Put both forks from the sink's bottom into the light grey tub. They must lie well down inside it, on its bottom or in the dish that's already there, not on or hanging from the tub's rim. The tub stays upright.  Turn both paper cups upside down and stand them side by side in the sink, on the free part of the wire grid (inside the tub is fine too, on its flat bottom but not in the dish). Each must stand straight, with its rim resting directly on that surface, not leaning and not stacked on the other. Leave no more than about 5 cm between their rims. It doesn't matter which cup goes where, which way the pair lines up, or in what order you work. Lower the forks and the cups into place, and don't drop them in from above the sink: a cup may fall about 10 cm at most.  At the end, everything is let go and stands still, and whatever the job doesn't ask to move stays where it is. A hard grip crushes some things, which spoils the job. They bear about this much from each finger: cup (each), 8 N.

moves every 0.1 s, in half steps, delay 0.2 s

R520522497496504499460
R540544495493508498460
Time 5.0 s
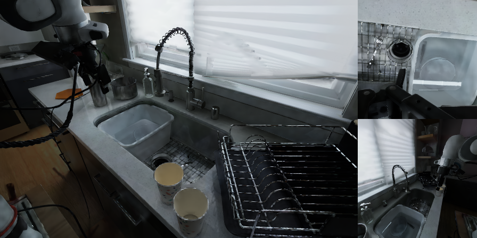C532 R426564401501598522418488557088e348504295

R560564492488510495460
R556556493490510494466
R560558492490510494476
R564560491490512494486
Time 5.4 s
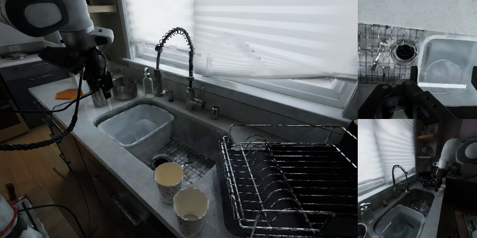C532 R430570400502598518420491559054e349503298

R572566488488514493500
R557550490490512494500
R558554492490512494500
R562556491490512493500
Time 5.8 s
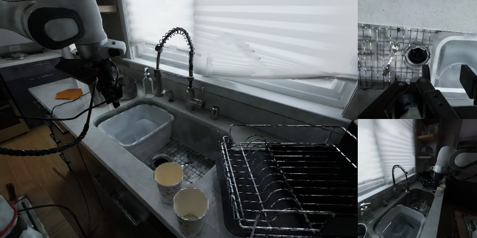C532 R438579399504599513422495563039e353501304

R572564488487514491500
R556550491490512493500
R557554490490512494500
R562556491490512493500
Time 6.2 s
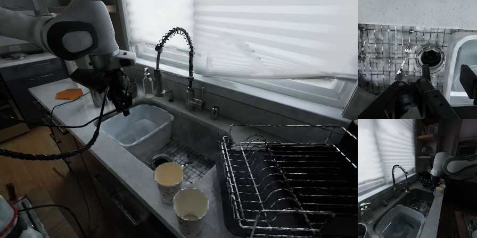C532 R445586398506599509425499566039e357499309

R572562490488514493500
R558548492490512494500
R560550494490512494500
R567552496490512493500
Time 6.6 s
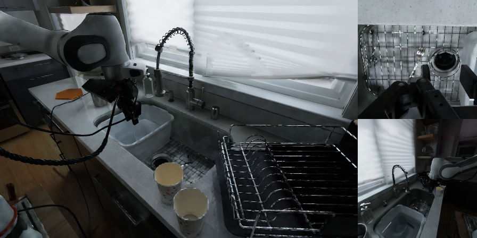C532 R453596397508600503428504570039e363498316

R578558495487514491500
R563544497490512493500
R566548498490512494500
R572550499490512494500
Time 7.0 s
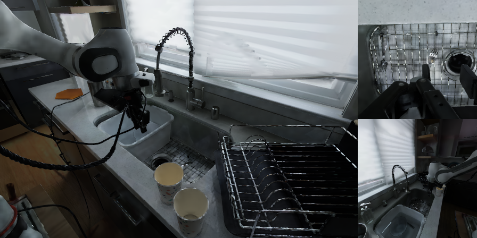C532 R460605395510599497432509573039e369498323

R580558496488512493500
R565544496490510493500
R568550498490512493500
R572554497488512493500
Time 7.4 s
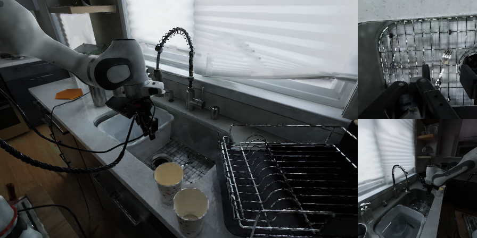C532 R468613394512599492435513575039e376499329

R580560496488514493500
R566546498490510494500
R570550499490510494500
R572554499490512493500
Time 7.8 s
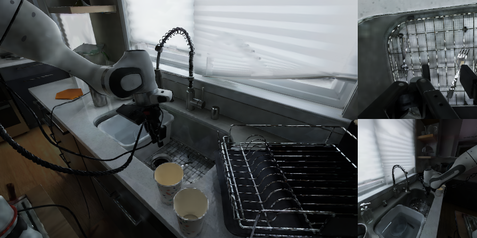C532 R474620393513598487439518577039e383501335

R580560496487514491500
R566548498490510493500
R568554500490510493500
R572558499490510493500
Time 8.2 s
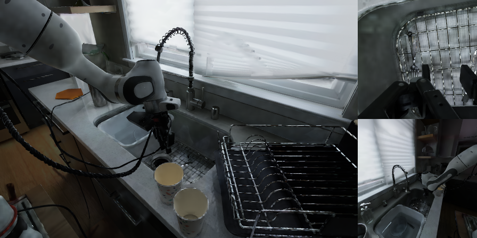C532 R483629392514597481443524579039e392505342

R578564497490512493500
R566550498492510494500
R566556498492510494500
R566562500492510492500
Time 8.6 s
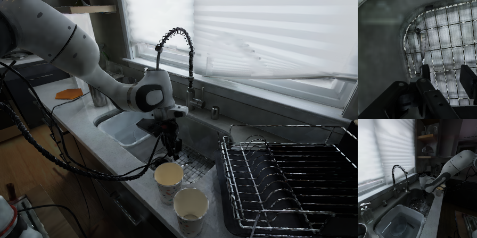C532 R490638391514596476447528580039e399510348

R572570499490510493500
R558556500492508492500
R554564501494506493500
R552570502494506493500
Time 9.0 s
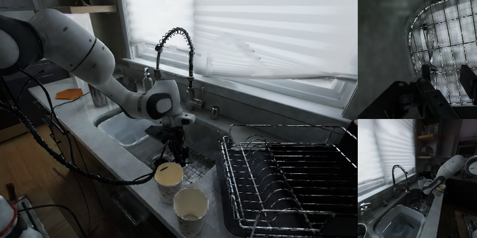C532 R497647390514595471451532581039e406517354

R552574502494506493500
R546560502496504493500
R538556504496502495500
R533550505
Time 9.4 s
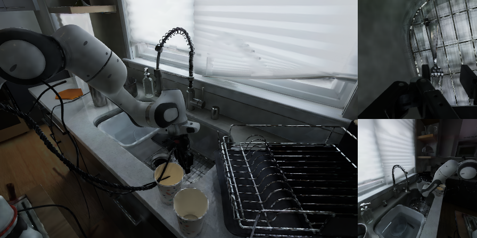C532 R501656390514594469453534581039e411523358

R528542505
R526538503
R525532501
R523524502
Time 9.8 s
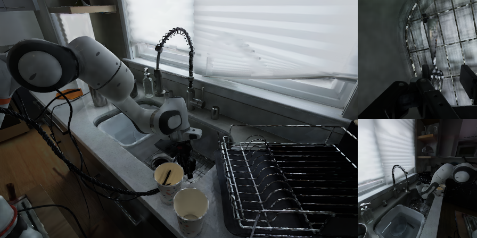C532 R503664390514594468453535581039e415528361

R521520502
R521518502
R519518501
R519520501
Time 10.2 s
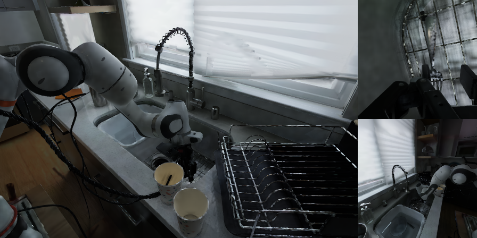C532 R504668390514594468453535581039e417531363

R519514501
R519508501
R517502501
R516500500
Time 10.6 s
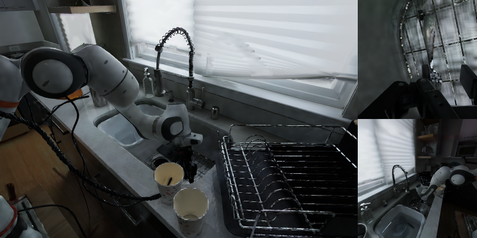C532 R504671390514594468453535581039e418533363

R515498500
R512500499
R508502500
R504502501
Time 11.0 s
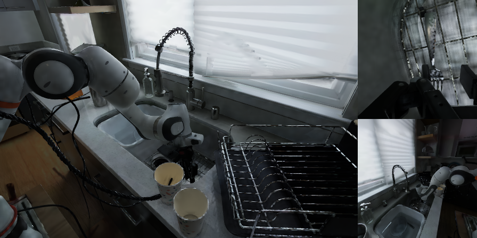C532 R506671390515593468454536581039e418534364

hold
hold
hold
hold
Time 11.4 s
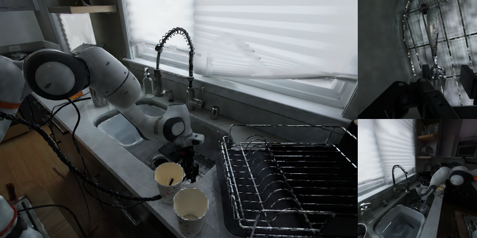C532 R507671390516593468454536581039e419534364

R502522491500500500484
R506538484500500500484
R509544479500500500487
R511548478
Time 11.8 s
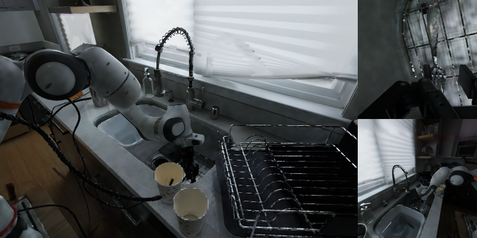C532 R507672390516593468454536581031e419535364

R511542480
R512534484
R511526489
R510516491
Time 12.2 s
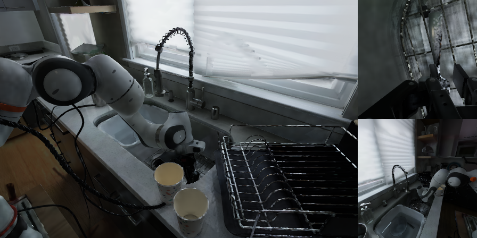C532 R507679387516593468454536581023e422538364

R510512491
R508512492
R510514491
R509516489
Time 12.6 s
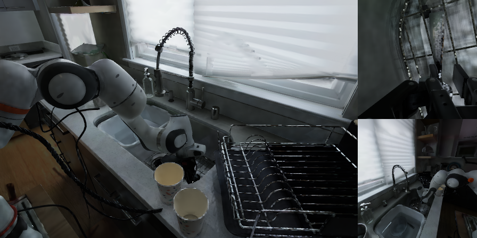C532 R508682386516593468454535581023e423541364

R509516489
R508510492
R507506494
R505504495
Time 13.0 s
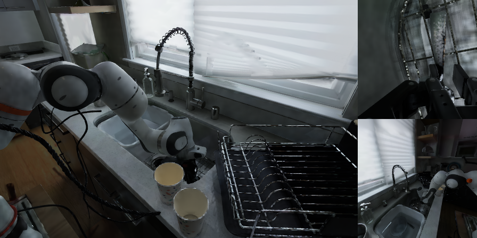C532 R509684385516593468454535581023e424542364

R504504493
R504504493
R504504493
R505504495
R503504495
R501504498
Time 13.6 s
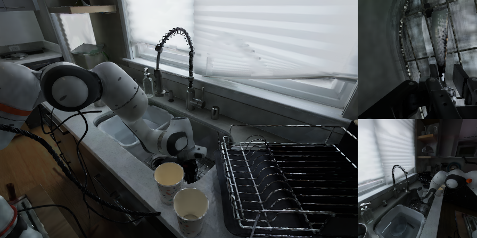C532 R509684385516593468454536582023e424542364

R499504498
R498504499
R498504499
R498504499500498500476
R498504499500500500476
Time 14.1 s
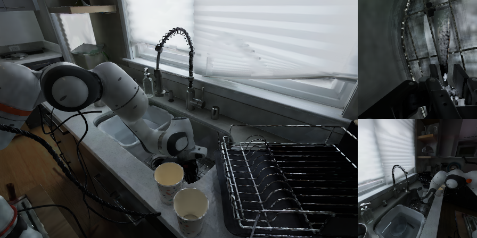C532 R510684385516593468454536582023e424543364

R498504501500500500479
R498500501500500500490
R496500501500500500491
R496500501500500500491
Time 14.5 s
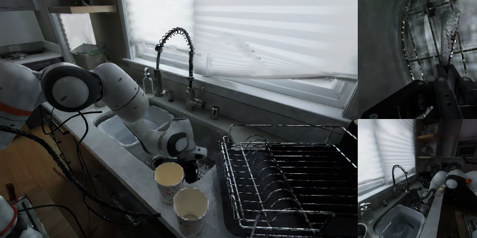C532 R510685384516593468454536581008e424543365

R496500501500500500491
hold
hold
hold
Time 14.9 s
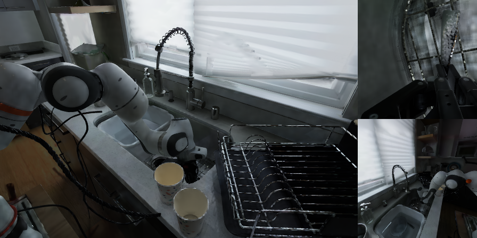C532 R510685385517593468454536581008e424542365

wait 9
R490456515
R481414530
R467378546502500501491
R450348553504502501491
R451370532
R428378532505504505491
R413388537509504504491
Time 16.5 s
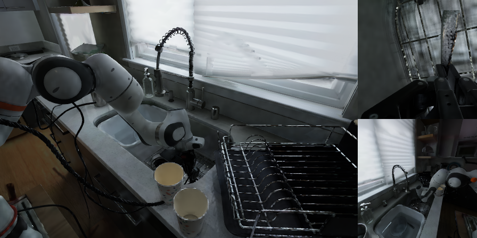C532 R508674393520593470453536581008e419537365

R395390548511504503491
R385384557513502503491
R380380560515502502491
R380380560517502501491
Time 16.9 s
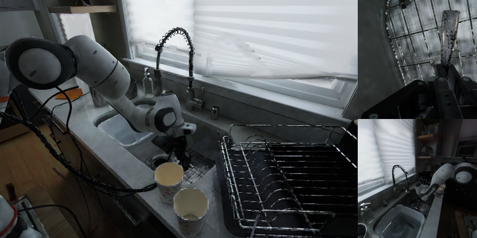C532 R499661402521595475454532583008e411526363

R381382558517502501491
R383384557516502500491
R394398550515502500491
R405412545513502503491
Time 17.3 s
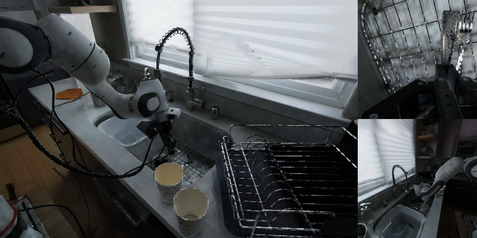C532 R484648415523596484453525585008e401516359

R414424541511502503491
R441444520507502502491
R444450524505502503491
R440454531505502505491
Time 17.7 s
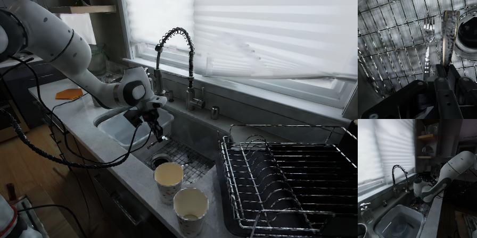C532 R471638425524597491453519586008e393510355

R432452546507500504491
R445456532505500505491
R444460536505500505491
R442464539505502505491
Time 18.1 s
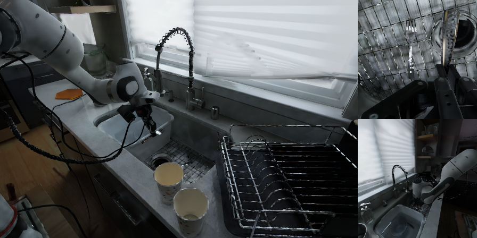C532 R462635433523597496452515586008e389509354

R437466549505502505491
R451468539504502505491
R455474546504500505491
R459478555504500507491
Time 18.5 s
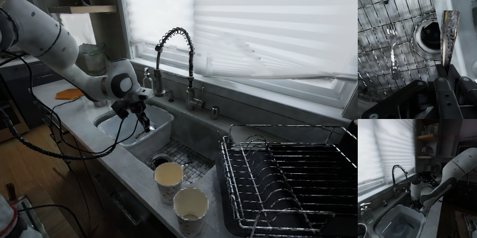C532 R453634440522598499451512586008e387508354

R457484570504500507491
R469486559502500508491
R476504565500500508491
R484518569499502511491
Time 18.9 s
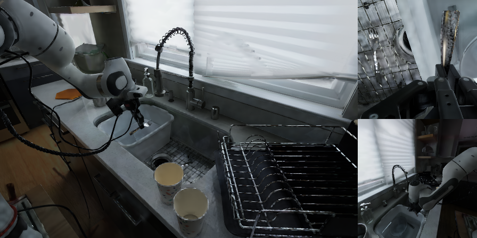C532 R447633446520598502450509586008e386509356

R485530581499502513491
R491520565499502511491
R500530566497500511491
R506536567495500512491
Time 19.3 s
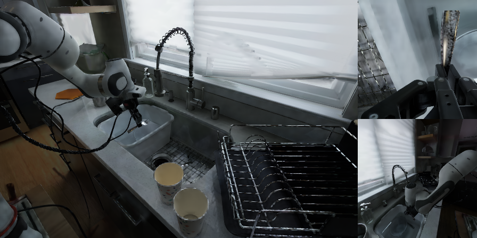C532 R443637455516599503449505586008e388512361

R510544574496498514491
R510532559495498512491
R514538558494496514491
R519542559494496516491
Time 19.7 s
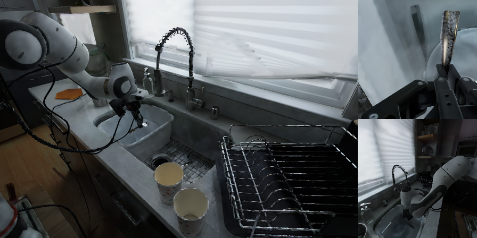C532 R442646464512599503450503586008e392520370

R521550567495494518491
R519534555496494514491
R521542554496494516491
R521544554494494516491
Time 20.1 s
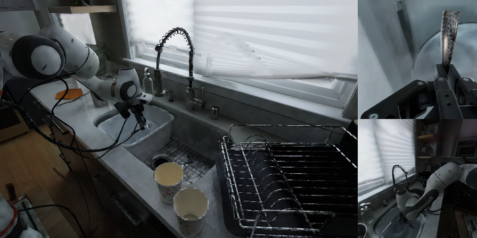C532 R443654470508600502449503586008e396527376

R521544554494496516491
R520536550496496516491
R515534539497496513491
R512528528499496511491
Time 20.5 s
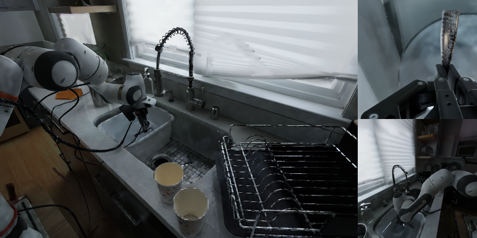C532 R445663476504600500449502586008e399537382

R509520518498496509491
R508512514498496509491
R505508511498494509491
R505504509498494509491
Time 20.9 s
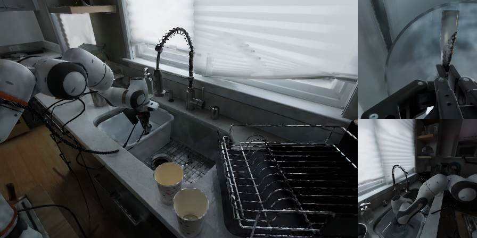C532 R446670480503600499449502586008e401545386

R504504507498496509491
R504504507498496509491
R502504508500496508491
R502500506500496508491
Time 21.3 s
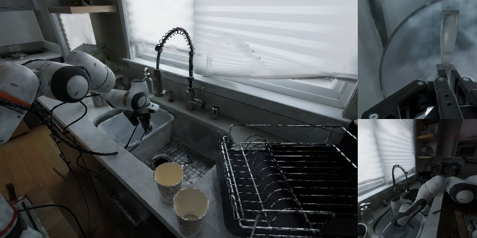C532 R447673480502600499449502586008e402548387

R502494506500496508532
R504490507500496508532
R504486507500496508530
R505484509500496508521
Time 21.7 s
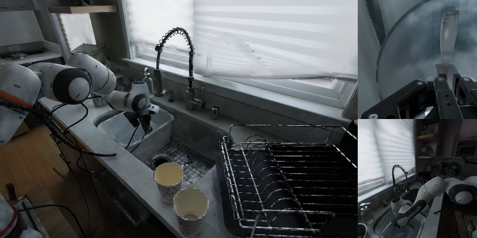C532 R446675480502600499449502586014e402549387

R505482509500496508511
R505484505500496506500
R504488501
R502496499
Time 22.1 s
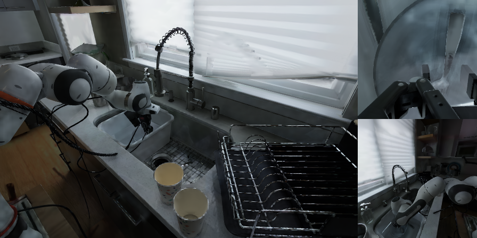C532 R447674481500600499448500585040e403550387

hold
R496504499
R496502499
hold
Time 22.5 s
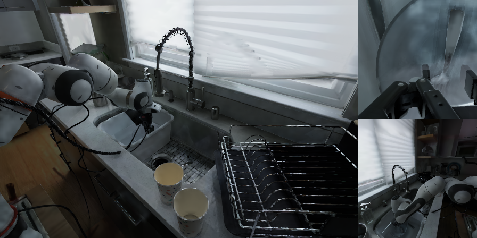C532 R447673481498600499447500585040e404550387

hold
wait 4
R492458477503502495500
R481418455506502492500
R473378433509502489500
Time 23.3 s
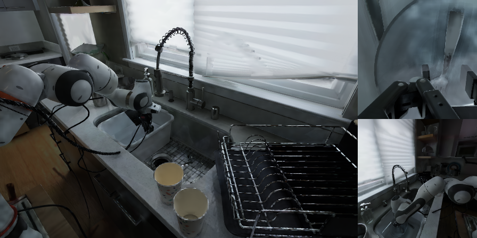C532 R447673481498600499447500585040e403549386

R465352410511502489500
R468384415507504490500
R467386403507504490500
R468388399509506489500
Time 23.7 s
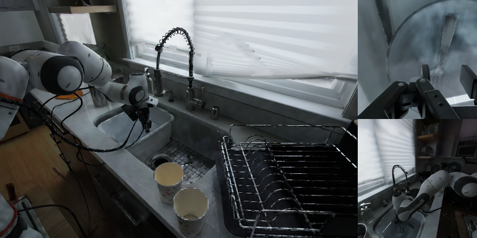C532 R445660478501600503446498584040e400537381

R480386383511506489500
R491380370513506488500
R495412391510506491500
R506436395508504492500
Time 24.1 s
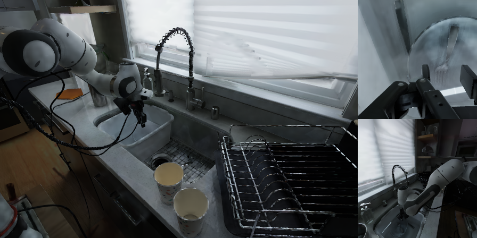C532 R443644468506600507446498584040e394521370

R516456402509502493500
R528466401509500493500
R524476421509500495500
R532480422507500496500
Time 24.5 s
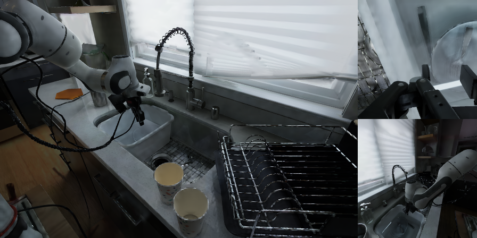C532 R445633455509599509448497586040e389511359

R537486423507500496500
R548490418507500496500
R538492433505498496500
R542502434505498496500
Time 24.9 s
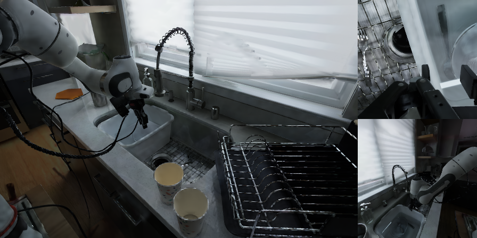C532 R452631443510599510449496586040e388508353

R545508438
R554516433
R545514446
R547526454503500497500
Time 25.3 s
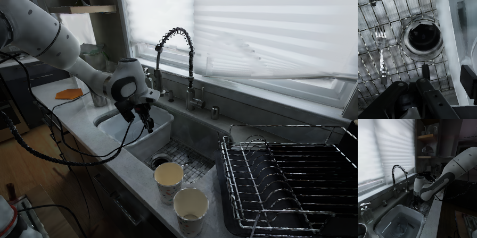C532 R459632436510599510449496586040e389507350

R549540461501500498500
R558556463500500500500
R551550473
R556560484
